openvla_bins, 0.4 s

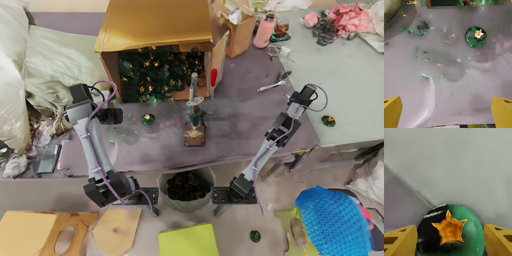R 648 -174 1208, 52 -28 80, 77 56 -30, 55. L -345 -49 845, -2 -3 100, 100 -1 2, 75. Camera 1002, 1 -49 -87

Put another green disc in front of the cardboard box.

132 126 134 128 128 128 151 128 128 128 128 128 128 206
